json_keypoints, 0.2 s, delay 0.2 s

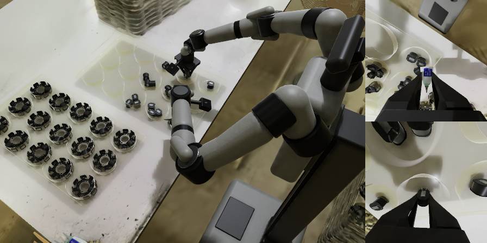R 528 -247 24, -1 0 -100, 96 -28 -1, 23. L 406 28 90, 1 -1 -100, -48 88 -2, 21. Camera 42 666 1110, 28 -50 -82, -87 -49 0
{"right": {"points": [530.1, -246.9, 144.4, 507.7, -241.3, 24.7, 549.0, -253.6, 24.2]}, "left": {"points": [404.7, 29.2, 210.5, 396.3, 45.4, 90.2, 415.8, 9.8, 90.8]}}

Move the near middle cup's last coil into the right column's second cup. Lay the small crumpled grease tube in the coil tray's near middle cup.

{"right": {"points": [531.3, -245.6, 141.5, 496.3, -236.2, 21.8, 563.7, -255.6, 21.1]}, "left": {"points": [403.9, 16.5, 207.9, 399.9, 25.3, 87.9, 409.6, 7.9, 87.9]}}
